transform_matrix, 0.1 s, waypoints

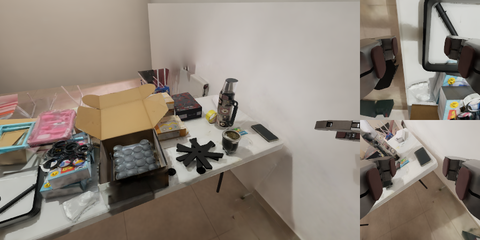R 627 -635 945, 80 22 -56, -4 -91 -41, 101. L 337 600 800, -1 0 -100, 92 39 -1, 102. Base. Camera 55 -1 1364, 83 -1 -55, 0 -100 2
right matrix: 0.597 -0.041 0.801 0.627 -0.354 -0.910 0.217 -0.635 0.720 -0.413 -0.557 0.945; gripper: 0.101
left matrix: -0.390 0.921 -0.009 0.337 0.921 0.390 -0.001 0.600 0.003 -0.008 -1.000 0.800; gripper: 0.102
base: 0.000 0.000 0.000

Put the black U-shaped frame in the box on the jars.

right matrix: 0.599 -0.040 0.800 0.627 -0.353 -0.910 0.219 -0.634 0.719 -0.414 -0.558 0.945
left matrix: -0.390 0.921 -0.009 0.345 0.921 0.390 -0.001 0.606 0.002 -0.009 -1.000 0.802
